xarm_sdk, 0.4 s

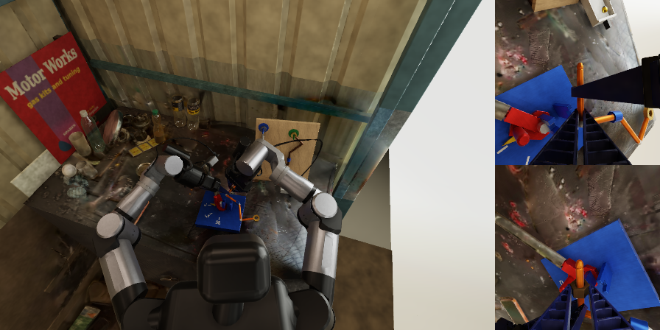R 495 -19 136, 26 25 -93, -64 -68 -36, 21. L 479 4 135, 4 -73 -68, -56 -58 59, 7. Camera -115 -40 1040, 63 -4 -78, -6 -100 0
right.set_servo_cartesian([495.3, -18.5, 136.4, -158.7, -0.9, -43.5])
right.set_gripper_position(173)
left.set_servo_cartesian([479.1, 4.0, 134.7, 138.8, -25.7, -23.4])
left.set_gripper_position(60)

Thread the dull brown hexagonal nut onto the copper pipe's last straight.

right.set_servo_cartesian([495.3, -18.6, 136.4, -158.7, -0.9, -43.4])
right.set_gripper_position(341)
left.set_servo_cartesian([478.8, 3.9, 134.4, 138.8, -25.7, -23.4])
left.set_gripper_position(0)
